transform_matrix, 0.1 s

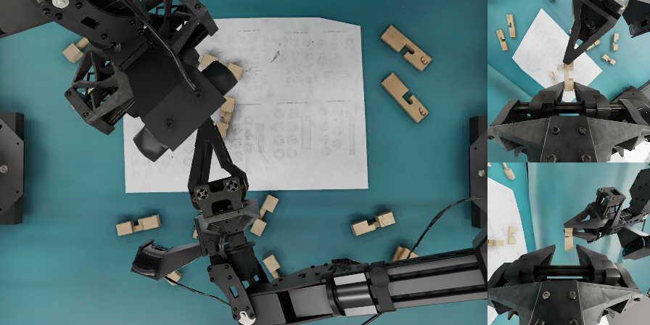R 44 47 231, 96 27 -1, 1 2 100, 48. L 88 87 241, -19 -22 -96, -69 72 -3, 18. Camera -4 6 698, 2 0 -100, 1 -100 0
right matrix: -0.267 0.008 0.964 0.044 0.964 0.016 0.267 0.047 -0.013 1.000 -0.012 0.231; gripper: 0.048
left matrix: -0.697 -0.693 -0.186 0.088 -0.657 0.720 -0.223 0.087 0.289 -0.033 -0.957 0.241; gripper: 0.018

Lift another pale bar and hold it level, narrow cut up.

right matrix: -0.267 0.007 0.964 0.044 0.963 0.016 0.267 0.047 -0.014 1.000 -0.011 0.231; gripper: 0.049
left matrix: -0.695 -0.695 -0.184 0.086 -0.662 0.719 -0.215 0.083 0.281 -0.027 -0.959 0.237; gripper: 0.000
